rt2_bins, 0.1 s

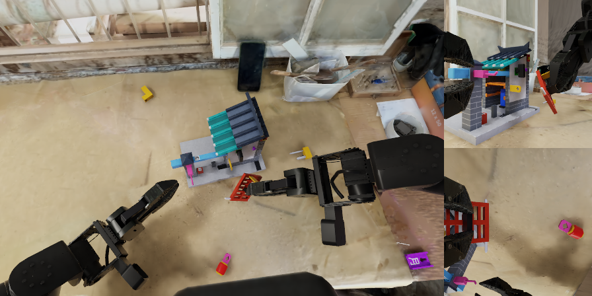R 311 -72 93, 9 69 -72, -6 72 69, 26. L 339 124 120, 64 -77 -1, -1 1 -100, 22. Camera 164 16 718, 40 -3 -91, -7 -100 0

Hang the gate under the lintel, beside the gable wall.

0 129 139 127 142 131 112 227 128 128 128 128 128 128 193
